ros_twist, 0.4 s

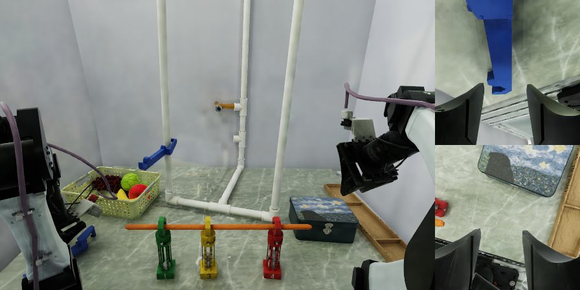R 182 -317 232, 64 19 -74, 29 -96 0, 45. L 133 435 43, -1 -1 -100, -55 -83 2, 47. Camera -321 -11 520, 94 3 -35, 3 -100 0

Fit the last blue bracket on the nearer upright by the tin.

right_twist: {linear: {x: 0.000, y: 0.000, z: 0.000}, angular: {x: 0.00, y: 0.00, z: 0.00}}
right_gripper: {position: 0.046}
left_twist: {linear: {x: 0.001, y: -0.001, z: -0.034}, angular: {x: 0.00, y: -0.01, z: 0.00}}
left_gripper: {position: 0.046}
